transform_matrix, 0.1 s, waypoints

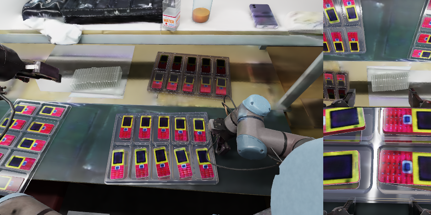R 386 -183 8, -2 26 -97, 100 6 0, 88. L 379 363 415, 48 1 -88, 0 100 0, 88. Camera 65 -3 754, 56 7 -83, 7 -100 -4
right matrix: -0.057 0.998 -0.017 0.386 0.964 0.059 0.259 -0.183 0.259 -0.002 -0.966 0.008; gripper: 0.088
left matrix: -0.877 -0.005 0.481 0.379 -0.003 1.000 0.005 0.363 -0.481 0.003 -0.877 0.415; gripper: 0.088

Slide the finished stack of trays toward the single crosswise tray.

right matrix: 0.001 1.000 -0.003 0.372 0.966 0.000 0.257 -0.119 0.257 -0.003 -0.966 0.008
